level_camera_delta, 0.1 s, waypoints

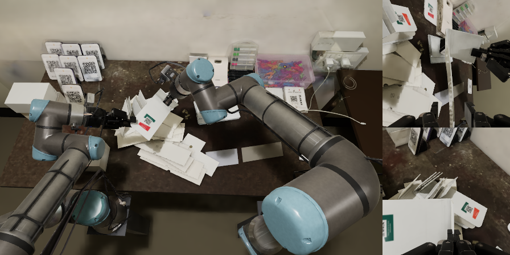R -99 785 547, -40 87 30, 56 -3 83, 3. L -242 783 430, 83 54 15, 55 -84 -1, 41. Camera 1055, -1 89 46, 100 1 0

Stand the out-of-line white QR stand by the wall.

R484491497500501500498 L500501499500500500459
